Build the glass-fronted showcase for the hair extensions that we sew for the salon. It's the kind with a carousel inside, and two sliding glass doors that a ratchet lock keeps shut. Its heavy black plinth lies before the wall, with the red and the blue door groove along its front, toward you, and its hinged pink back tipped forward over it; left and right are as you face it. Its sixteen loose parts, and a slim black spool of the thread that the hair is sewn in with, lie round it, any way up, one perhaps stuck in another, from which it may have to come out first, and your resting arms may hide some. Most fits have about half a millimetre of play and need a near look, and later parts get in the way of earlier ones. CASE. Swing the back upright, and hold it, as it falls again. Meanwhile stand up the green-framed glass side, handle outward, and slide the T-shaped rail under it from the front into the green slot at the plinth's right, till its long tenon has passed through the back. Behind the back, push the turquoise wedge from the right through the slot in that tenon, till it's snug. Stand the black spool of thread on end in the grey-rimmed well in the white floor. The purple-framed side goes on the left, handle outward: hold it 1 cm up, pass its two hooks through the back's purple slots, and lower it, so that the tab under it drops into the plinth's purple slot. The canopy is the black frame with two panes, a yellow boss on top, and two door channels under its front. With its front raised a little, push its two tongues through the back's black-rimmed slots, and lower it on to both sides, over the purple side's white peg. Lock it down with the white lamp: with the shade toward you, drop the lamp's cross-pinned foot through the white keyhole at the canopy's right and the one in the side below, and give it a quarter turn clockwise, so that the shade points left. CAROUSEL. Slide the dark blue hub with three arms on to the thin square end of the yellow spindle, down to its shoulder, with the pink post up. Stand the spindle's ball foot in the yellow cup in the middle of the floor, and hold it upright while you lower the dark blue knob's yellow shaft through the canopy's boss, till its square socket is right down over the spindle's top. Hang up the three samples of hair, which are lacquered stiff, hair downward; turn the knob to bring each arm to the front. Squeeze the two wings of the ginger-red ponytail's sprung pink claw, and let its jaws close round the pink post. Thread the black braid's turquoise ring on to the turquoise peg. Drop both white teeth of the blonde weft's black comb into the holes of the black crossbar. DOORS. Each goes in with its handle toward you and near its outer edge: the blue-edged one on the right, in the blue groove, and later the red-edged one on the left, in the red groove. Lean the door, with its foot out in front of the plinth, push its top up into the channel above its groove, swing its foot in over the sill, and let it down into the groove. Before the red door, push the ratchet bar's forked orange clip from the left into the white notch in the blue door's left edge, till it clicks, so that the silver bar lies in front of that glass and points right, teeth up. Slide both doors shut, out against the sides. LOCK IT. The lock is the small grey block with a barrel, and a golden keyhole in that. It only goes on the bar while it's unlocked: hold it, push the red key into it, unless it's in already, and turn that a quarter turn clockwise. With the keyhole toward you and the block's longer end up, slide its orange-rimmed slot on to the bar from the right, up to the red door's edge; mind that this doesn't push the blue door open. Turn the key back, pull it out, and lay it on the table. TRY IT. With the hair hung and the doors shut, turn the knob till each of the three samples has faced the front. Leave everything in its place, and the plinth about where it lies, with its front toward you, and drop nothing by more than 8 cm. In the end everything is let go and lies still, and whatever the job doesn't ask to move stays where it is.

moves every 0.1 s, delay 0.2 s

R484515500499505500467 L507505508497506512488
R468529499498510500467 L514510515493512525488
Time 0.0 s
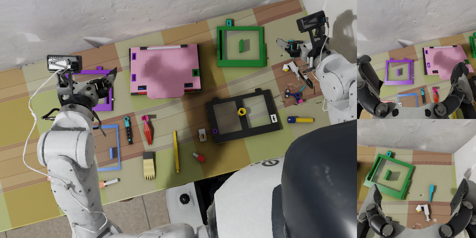C586 R583749336475559577595498533121e625743220 L439711302505556583600495498121e442719185

R454537496497510501460 L518512518491515529482e467463510
R455535497497510501464 L519512519492515529488e468461515
R455536497497510501460 L516513518491515530482
R456535498498510501469 L518512519491515529487
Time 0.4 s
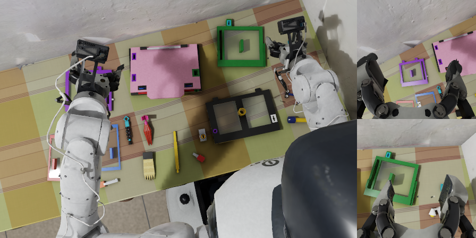C586 R570762336489561578599498516066e614745219 L445716308495564577592533478100e435711190

R455536497497510501483 L518510520492514529481
R456536498497511501494 L519511520492515529487e497490535
R472520498498506501500 L520511520492515528482e500491535
R489506499 L518511519492514529488
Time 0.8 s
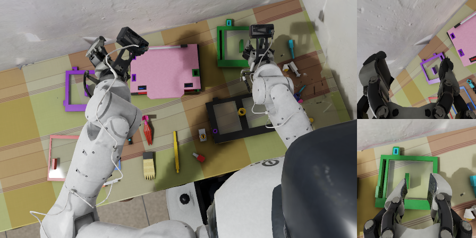C586 R554776336502563577600500498035e600744220 L452721316482568571563564455077e431705202

R501499502 L520511520492515528482
Re507501505 L520512520491515528487
Re507501505 L517512518492514527481
L517512517493514526487
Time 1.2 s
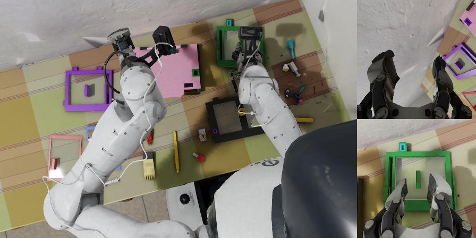C586 R551778336502564576600501497034e596744221 L458726323467565569520576438055e434704215

L514512515493513524487e503486523
L514512515493513522493e501482523
L509508514494513522500
L510510512494512520500
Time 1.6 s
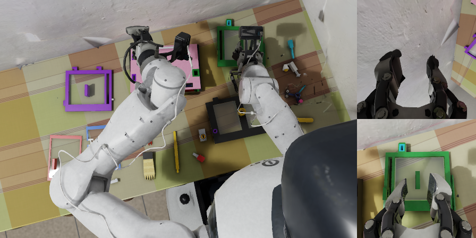C586 R551778336502564577600500497034e597744222 L464731330459558571480570431037e437701224

L508511510495512518500
L507511508495512517500e497477513
L503510506495511515500e495472513
L499507507496511515500
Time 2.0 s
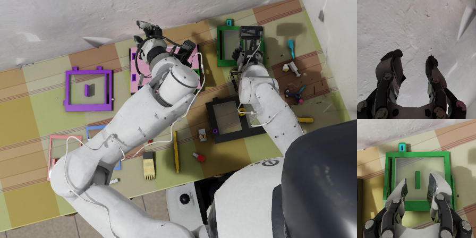C586 R551778336502564577600500497034e597744222 L468735334458552574450555433037e437696229

L496512504495514515500
L495518501494518515500
L484519493493519509500e481458488
L477520487493519502500e477455477
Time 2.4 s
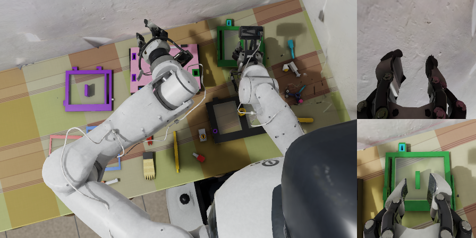C586 R551778336502564577600500497034e597744222 L469740336465548580426538445037e434686229

L464515478495517493500
L459518469494514484500
L457517466494510480500
L461517467495508478500
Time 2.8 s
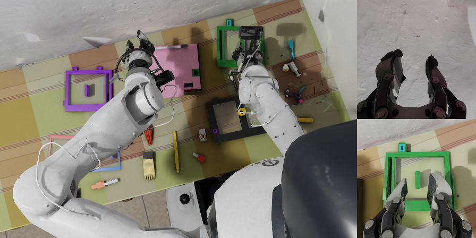C586 R551778336502564577600500497034e597744222 L460749328494557582418543464037e425674217

L467519466496506477500
L471523465496504476500
L481528462497501473500
L486531460497498470500
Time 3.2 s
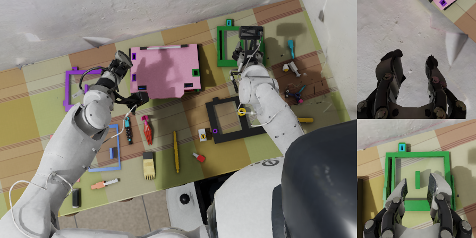C586 R551778336502564577600500497034e597744222 L451756314526559577434569470037e421672200

L498536458497495469500
L505537459498493470500
L514539458497494469500
L514539459497493469500
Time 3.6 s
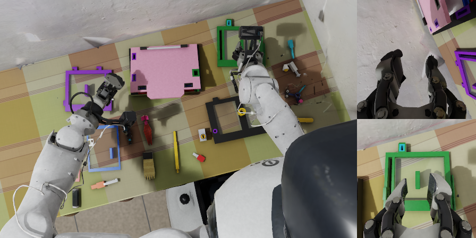C586 R551778336502564577600500497034e597744222 L450766299546542578475591466037e421678197

L508526474498496483500e505524499
L503514489498500497500e502510495
L498500501
hold
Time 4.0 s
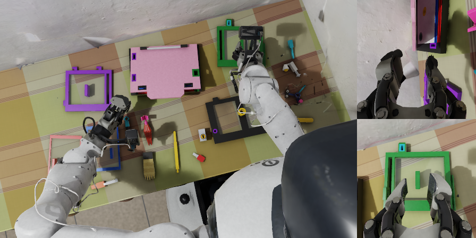C586 R551778336502564577600500497034e597744222 L454775289552531580502593463037e423686198

hold
hold
R500510502 L505502508
R500518504500499500500 L510504515
R502517503 L510502514
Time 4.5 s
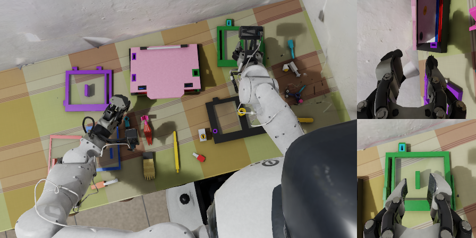C586 R550779336502564577600501498034e597744223 L454776289551532580502593462037e423687199

R502513504 L507502512
R501512504 L506503512
R500511503 L507502512
R500506501 L504501507e501505499
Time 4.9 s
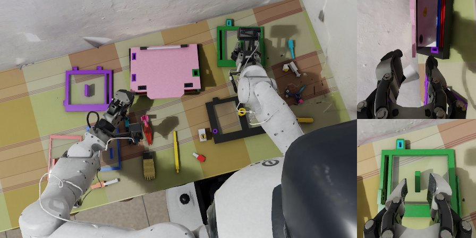C586 R551785338501564577600500498034e597744223 L458777294552531580502593462037e424689201

R500505501 L503500506e501505497
R500506502e503500505 L502501505
R500506502e504500505 L502502506
R500505502 L504502506
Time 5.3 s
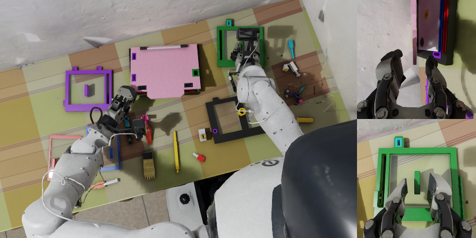C586 R551788338501564576600501498034e597744224 L459778297552531580502593463037e424691202

R499505501 L504502506
R499506501 L504502506
R500504501 L503501504
R500502501500500500466 L501500502500499500481
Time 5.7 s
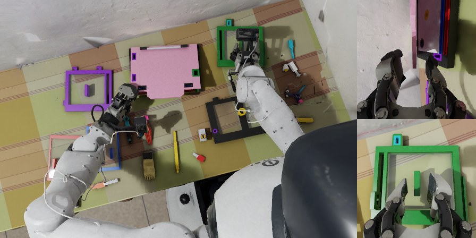C586 R550790339501564577600500498034e598744225 L461779299552531580502593463037e425691204

R500500501500500500466 L500500501500499500481
R500500500500500500480 L501500500500500500489
R500500500500500500490
R500500500500500500490
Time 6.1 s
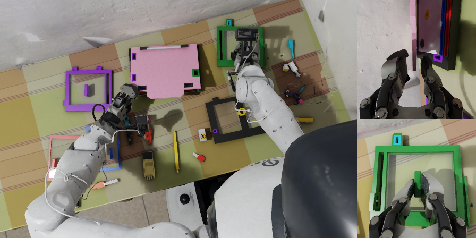C586 R550790339501564577600500498011e597744225 L461779299551531580502593463019e425691204

R500500500500500500490
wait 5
R501486496 L500484507493499498500
R502471493 L499469514485499496500
R500460492505498501490 L497459523485498495500
R499459489509496501490 L497460526486497495500
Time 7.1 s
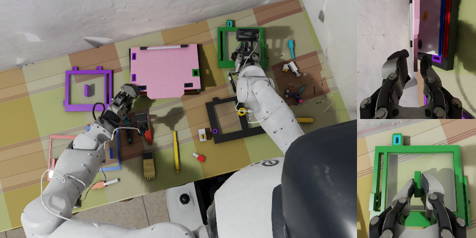C586 R551786337502565576600500498011e599744223 L461775300551541575504586450018e424687203

R496459480518491502490 L497464528485496495500
R494456474527488503490 L497466530485496495500
R494460468529487503490 L497469532486496496500
R493460467528486503490 L498473534485497497500
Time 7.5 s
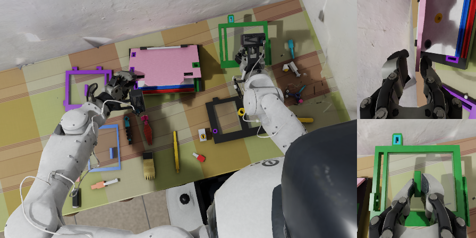C586 R550766331491542590600501509011e608744214 L460764309551556565513570430018e422679203

R494460468527486504490 L498477536485496497500
R495460470527487505490 L497478538485496497500
R496465471523488508490 L497483538484496497500
R496469472519487510490 L497485540485495498500e519503545
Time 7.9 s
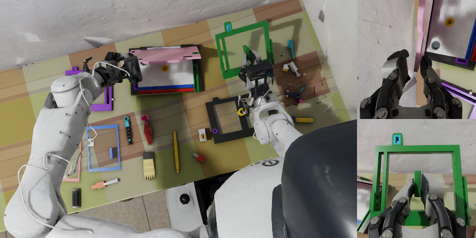C586 R547749318471500596596498529011e622741203 L460757321551569551520548415018e425676214

R498474474513487513490 L497490533488496499500e519503539
R500478476509488516490 L498494526491497499500
R502482479504489517490 L498498514495498500500
R502488483500490516490 L499498506
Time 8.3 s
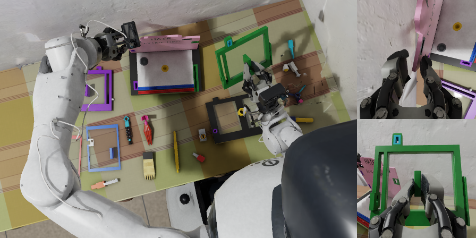C586 R545736305456470585586512549011e631739200 L459753334549578539525530408018e431677229

R503490484497490517490
R503492484495489519490 Le501492503
R503494484492488521490 Le501490503
R503497485489488522490
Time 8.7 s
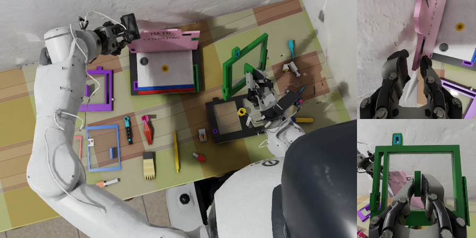C586 R546732299452462579573533560011e634737199 L459753334550578539527529408018e433676232

R503500485486487522490
R503502485484486522490
R501502486484487521490
R499503487484488520490
